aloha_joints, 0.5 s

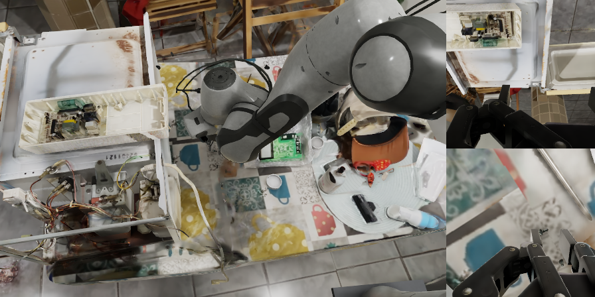R joints 9 59 19 -104 -45 156 -92, 503 -42 29, 1 0 -100, -47 -88 0, 28. L joints 3 -62 8 -161 2 127 6, 352 402 582, 49 -2 -87, 0 100 -2, 89. Camera 65 10 904, 45 -8 -89, -9 -100 4
[0.047, -1.089, 0.139, -2.802, 0.044, 2.220, 0.103, 1.00, 0.156, 1.038, 0.337, -1.818, -0.786, 2.725, -1.610, 0.32]

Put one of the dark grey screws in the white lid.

[0.047, -1.089, 0.139, -2.802, 0.044, 2.220, 0.103, 1.00, 0.233, 1.050, 0.265, -1.796, -0.648, 2.762, -1.230, 0.32]
